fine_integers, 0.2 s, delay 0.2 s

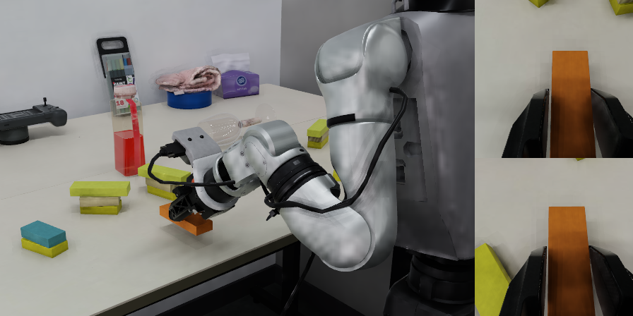R 238 -204 40, 78 2 -63, 2 -100 -1, 28. L 229 219 41, 78 3 -62, 3 -100 0, 28. Camera -393 630 386, 73 -60 -34, -63 -77 0
23820,-20405,4044,-28217,-247,-13508,2826,22927,21933,4126,-28156,-472,-13546,2785

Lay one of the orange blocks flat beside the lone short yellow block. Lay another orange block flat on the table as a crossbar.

23622,-20346,3974,-28166,-190,-13453,0,22755,21606,4081,-28307,-468,-13605,0
